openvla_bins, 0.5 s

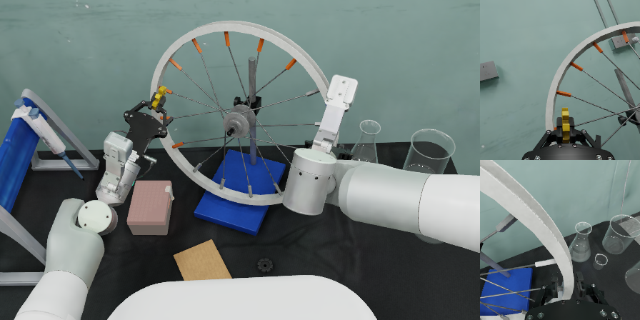R 174 -24 913, 31 -22 93, 93 28 -24, 28. L -163 -118 949, 39 -89 22, 91 41 3, 9. Camera 890, -3 -67 -74

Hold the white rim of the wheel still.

128 130 128 127 129 128 0 128 128 128 128 128 128 0
